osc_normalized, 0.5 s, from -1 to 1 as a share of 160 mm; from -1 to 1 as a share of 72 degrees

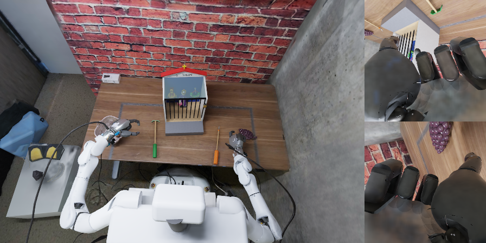R 492 -375 105, 49 -41 -77, -87 -24 -42, 85, tips -32 -109 250, -31 -209 250, -3 -137 150, 18 -140 143, 34 -152 127. L 450 282 265, 13 -63 -77, 99 12 7, 39, tips -48 142 238, -47 190 238, -19 146 142, 0 151 132, 19 159 122. Camera -95 -1 1457, 46 1 -89, 6 -100 2

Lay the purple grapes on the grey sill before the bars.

[0.322, -0.498, -0.106, 0.349, 0.067, -0.483, -0.99, -0.007, 0.018, -0.003, -0.010, -0.023, -0.004, 0.000, 0.000, 0.000, 0.000, 0.000, 0.000, 0.000, 0.000, 0.000, 0.000, 0.000, 0.000, 0.000, 0.000, 0.000, 0.18, 0.000, 0.000, 0.000, 0.000, 0.000, 0.000, 0.000, 0.000, 0.000, 0.000, 0.000, 0.000, 0.000, 0.000, 0.000]
